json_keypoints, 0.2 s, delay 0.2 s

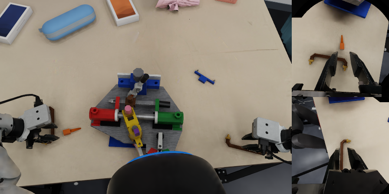R 202 -273 47, 23 59 -77, 94 -33 2, 20. L 295 254 40, 11 -57 -81, -97 -22 2, 31. Camera 37 23 696, 46 -5 -89, -11 -99 0
{"right": {"points": [174.8, -344.3, 139.7, 183.0, -266.4, 46.6, 220.6, -279.5, 47.5]}, "left": {"points": [281.3, 322.7, 137.6, 270.2, 248.1, 40.8, 319.8, 259.4, 39.8]}}

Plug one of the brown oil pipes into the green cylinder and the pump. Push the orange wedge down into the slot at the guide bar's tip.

{"right": {"points": [165.7, -352.5, 135.4, 173.9, -277.2, 40.4, 210.0, -291.2, 40.3]}, "left": {"points": [281.9, 325.0, 140.0, 272.7, 250.1, 43.2, 322.7, 262.0, 42.9]}}
